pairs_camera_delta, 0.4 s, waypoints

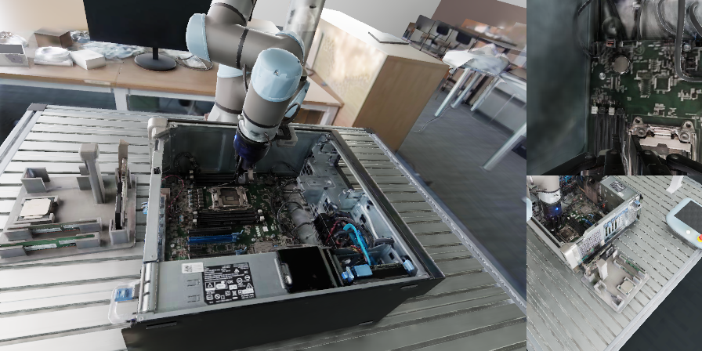R -58 4 667, -27 56 78, 18 83 -54, 13. Camera 505, 22 -73 -64

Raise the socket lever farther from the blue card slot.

position x=-2 y=+4 z=+5 rotation rx=+0.2 ry=+0.0 rz=+0.0 grip=-13
